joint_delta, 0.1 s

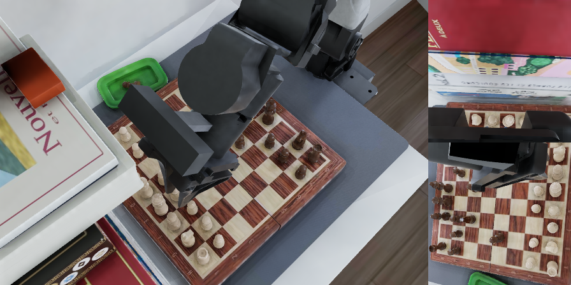R joints 11 77 49 -12 9 7, 357 50 95, 76 0 -65, 1 -100 1, 21. Camera 438 209 573, -30 -34 -89, -75 66 -1

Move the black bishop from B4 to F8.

R443450559318448467499
